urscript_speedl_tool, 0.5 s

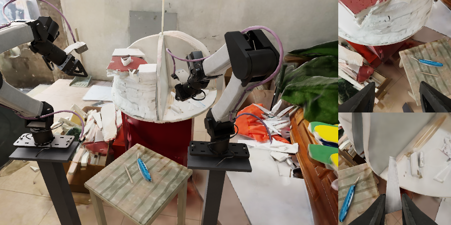R 43 471 902, -41 71 58, 81 -1 59, 17. L -344 351 880, 54 74 41, 61 -1 -79, 50. Camera 1158, 0 52 85, 100 0 0

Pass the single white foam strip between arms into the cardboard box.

speedl(in_tool([0.037, -0.131, -0.002, 0.51, 0.20, -0.46]), a=5) # right
rq_move(255) # right
speedl(in_tool([-0.008, 0.079, 0.060, -0.45, 0.19, 0.38]), a=5) # left
rq_move(158) # left
